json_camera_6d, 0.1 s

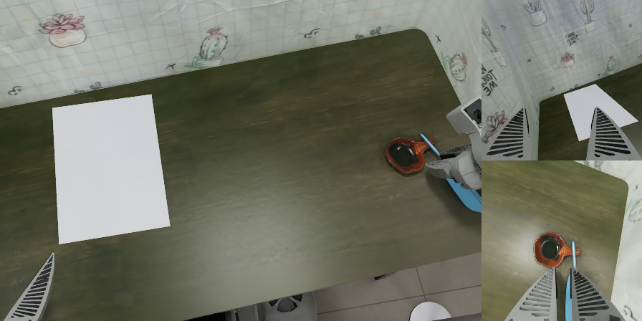R 374 3 899, -9 6 99, 83 -55 11, 25. L -340 143 680, -13 -73 67, 96 8 28, 119. Camera 886, 0 -37 -93
{"right": {"position": [0.374, 0.003, 0.899], "rotation": [-0.558, -0.830, -0.001, 0.825, -0.555, 0.106], "gripper": 0.025}, "left": {"position": [-0.340, 0.143, 0.680], "rotation": [0.257, -0.674, -0.692, 0.957, 0.080, 0.277], "gripper": 0.119}}

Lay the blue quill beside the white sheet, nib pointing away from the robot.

{"right": {"position": [0.381, -0.027, 0.891], "rotation": [-0.570, -0.822, -0.004, 0.818, -0.568, 0.091], "gripper": 0.026}, "left": {"position": [-0.340, 0.143, 0.680], "rotation": [0.257, -0.674, -0.692, 0.957, 0.080, 0.277], "gripper": 0.119}}
